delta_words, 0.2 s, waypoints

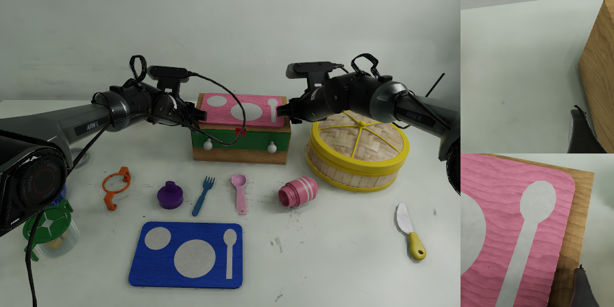R 164 403 585, -14 70 70, 98 1 19, 29. L -109 418 593, 14 66 74, 98 0 -19, 30. Camera 520, 1 67 74, 100 -1 0

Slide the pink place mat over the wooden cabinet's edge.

R right 0 tipaway 0 open 1 L right 6 up 16 away 7 tipaway 3 cw 1 close 1
